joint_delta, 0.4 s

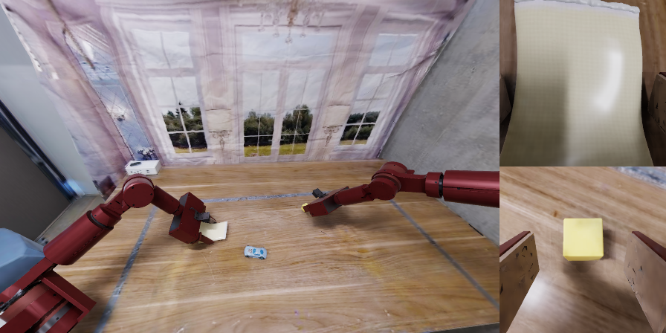R joints 33 73 -42 -67 108 25 14, 715 -255 45, 49 30 -82, 53 -85 0, 46. L joints 8 85 -45 -72 -66 85 37, 610 127 22, 5 -58 -82, -100 -9 0, 74. Base. Camera 266 -2 569, 80 -1 -60, 1 -100 3

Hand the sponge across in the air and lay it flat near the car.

R478507496511486484507466 L482500495487491523476500 B500500500
